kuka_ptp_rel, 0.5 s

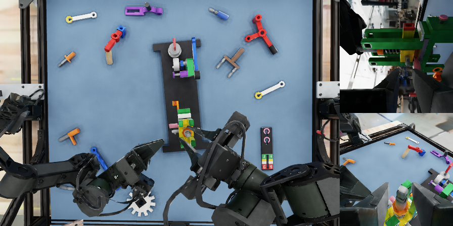R joints 23 97 77 -28 47 39, -54 -23 236, 49 72 -49, 83 -56 0, 26. L joints -34 118 44 74 -71 91, -85 48 150, 59 -81 1, 0 0 -100, 16. Camera 4 2 697, -2 3 -100, 0 -100 -3

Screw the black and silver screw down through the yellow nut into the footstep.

R: PTP_REL {A1 -6.93, A2 -9.61, A3 -12.06, A4 14.96, A5 -21.95, A6 -20.99}
R: GRIP(26.9)
L: GRIP(15.0)
